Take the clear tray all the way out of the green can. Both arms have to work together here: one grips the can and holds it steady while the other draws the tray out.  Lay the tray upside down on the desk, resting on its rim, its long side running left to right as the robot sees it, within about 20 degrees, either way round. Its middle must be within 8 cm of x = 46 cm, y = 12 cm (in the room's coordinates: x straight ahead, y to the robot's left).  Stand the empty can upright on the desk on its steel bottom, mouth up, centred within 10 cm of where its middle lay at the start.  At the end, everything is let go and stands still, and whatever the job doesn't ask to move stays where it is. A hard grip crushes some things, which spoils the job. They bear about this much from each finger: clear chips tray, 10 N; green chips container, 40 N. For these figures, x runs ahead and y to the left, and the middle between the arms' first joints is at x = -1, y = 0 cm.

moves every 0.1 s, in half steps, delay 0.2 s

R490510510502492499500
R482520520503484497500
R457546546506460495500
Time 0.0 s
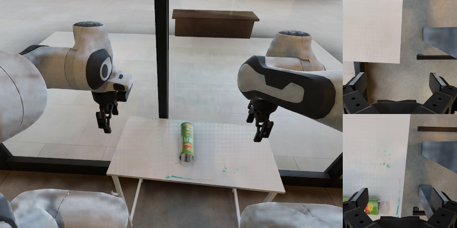C542 R572631371498600499496499400085e569544254 L449628378499600500494500400085e443545259

R434574567506440492500
R416598584505426488500
R410612592506418485500
R407618597506414485500
R408618599507414486500
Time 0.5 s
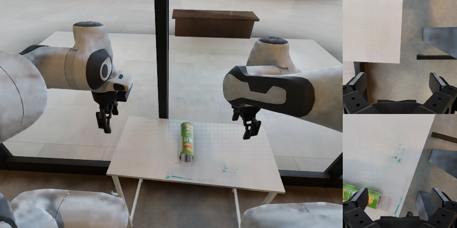C542 R563638381501600506524505403085e571541263 L449628378499600500494500400085e443545259

R409614603507412486500
R407610607507412486500
R405610611507412486500
R404612613507412486500
R402612611507414486500
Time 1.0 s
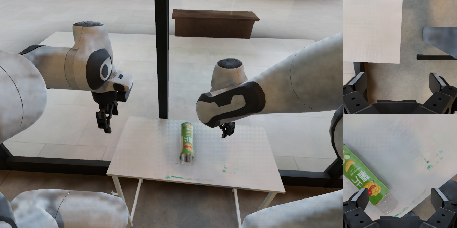C542 R547655396505599514567507426085e569537286 L449628378499600500494500400085e443545259

R404614610507416486500
R414602600507426489500
R423592589505434491500
R442570568504450492500
R458552553503464495500
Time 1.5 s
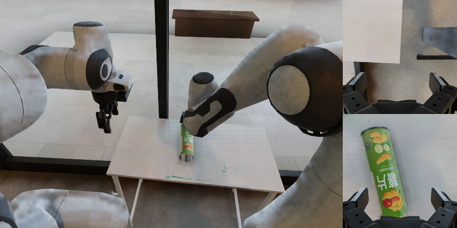C542 R529674415504597523596503473085e562542316 L449628378499600500494500400085e443545259

R474532534503478497500
R485518523502486499500
R493512514502490499500
R495508509500494500500
R495508507
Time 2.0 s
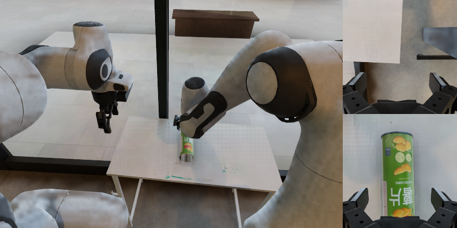C542 R523681422502597525599501490085e560547327 L449628378499600500494500400085e443545259

R497510505
R495510504
R497508503
R497506503
hold
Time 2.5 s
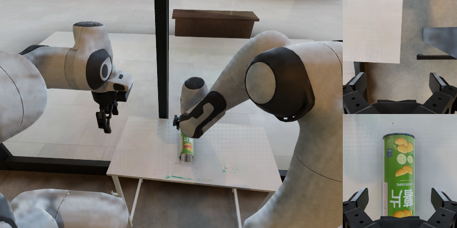C542 R523682423502597525600500492085e559547328 L449628378499600500494500400085e443545259

hold
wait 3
R501506492
R500514484
R499540480
R499566477
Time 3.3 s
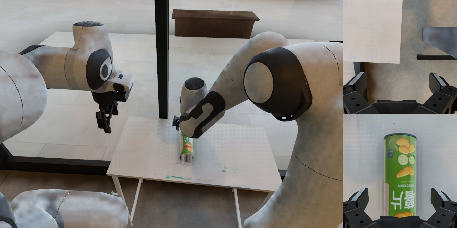C542 R522682423501597525600501493085e559548329 L449628378499600500494500400085e443545259

R500588484
R502602493
R503594503
R500582513502506499500
R500558518502506499500
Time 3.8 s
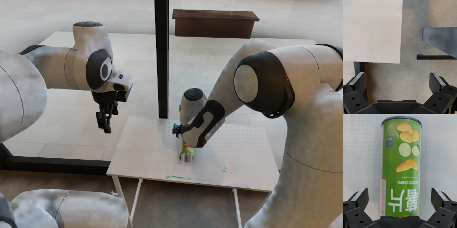C542 R522694421501597525600501495085e557552335 L449628378499600500494500400085e443545259

R497538518502506499500
R496520514503506500500
R496508511503506500500
R498502507
R499500506
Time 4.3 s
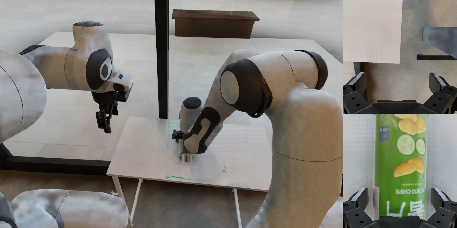C542 R522704422501597524600500494085e553559342 L449628378499600500494500400085e443545259

hold
hold
hold
hold
hold
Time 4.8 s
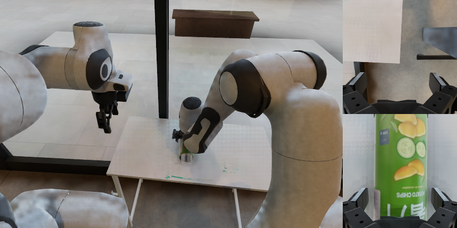C542 R522704423501597525600500493085e553559342 L449628378499600500494500400085e443545259

hold
hold
hold
R500498500500498500460
R500498500500498500460
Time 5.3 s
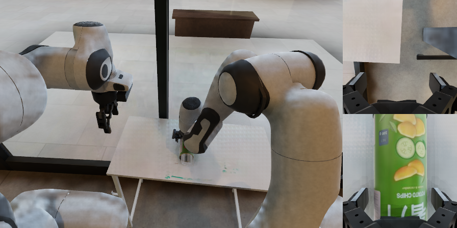C542 R522704423502597525600500492085e552559342 L449628378499600500494500400085e443545259

R502498499500500500460
R502500499500500500460
R502500499500500500460
R500500497500500500460
R500500497500500500460
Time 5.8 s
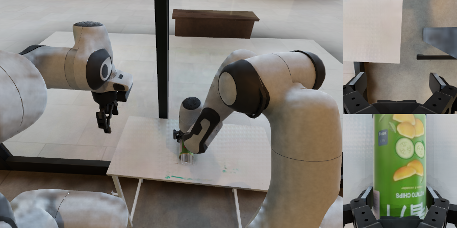C542 R522704423502597525600500492067e552559342 L449628378499600500494500400085e443545259

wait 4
R500484497 L506500511500500490500
R500470497 L511502520499500483500
R503430497500516500490 L526504544497500458500
R505394493500530500490 L539508569496502439500
R510370487497548500490 L550512586495502421500
R514362476496560498490 L553514596493502415500
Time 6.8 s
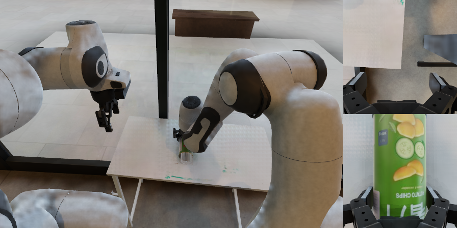C542 R522701424502596526599501489067e553558340 L451627380510600500495501400085e442544262

R516364466494568499490 L556516599491504414500
R517372460494572499490 L557516598491504414500
R518376456494572499490 L559514591491504414500
R521380457494572499490 L559512584493506415500
R524380460494574499490 L558510580494506414500
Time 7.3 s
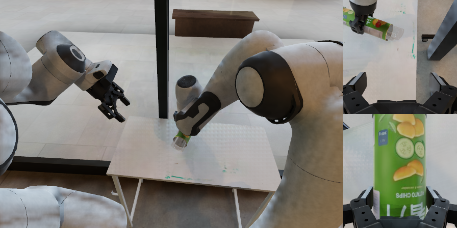C542 R524679425511596525588502453067e556548327 L461627393562579499497501400085e435539282

R525378461494574502490 L557512575495506416500
R526376463494574502490 L556514571497504414500
R526376463494572502490 L555518566498504416500
R527376460493572501490 L557520560498504416500
R525376458493572501490 L554522554497502414500
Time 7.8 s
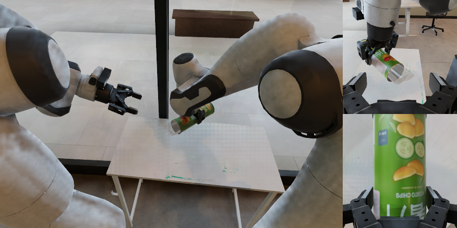C542 R529658421520596517558502419067e560542314 L473626403595531496496499400085e438539311

R526378456494572502490 L551522546497502414500
R524380454494570502490 L550522542498502416500
R523394455494562502490 L542520533499502426500
R518408456493554504490 L537516526499500433500
R512432461493538504490 L524512519501500450500
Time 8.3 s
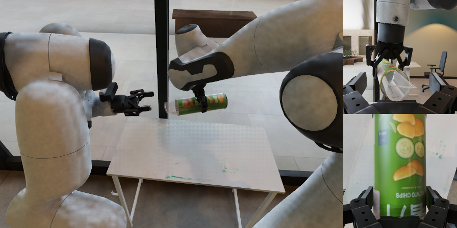C542 R535637416526596507516503401067e563539306 L484626410597477495495498400085e445551341

R509450467493528504490 L513508515501500463500
R503468472493516504490 L502504512502500477500
R500480474491510502490 L495500509503498487500
R498486476491504502490 L492498509504498492500
R497488477491504502490 L494498508503498495500
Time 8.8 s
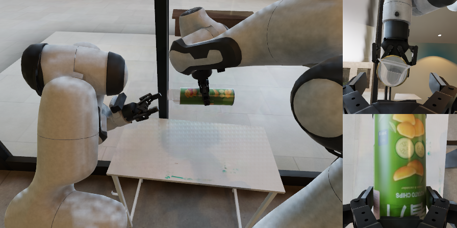C542 R538627414526597503496504400067e565538303 L490628412588452495494498400085e447562354

R495490478493502504490 L495500507503498495500
R495490478493502504490 L497502505
R496490483493500504490 L498504504
R497490487 L500506503
R499494493 L500506503
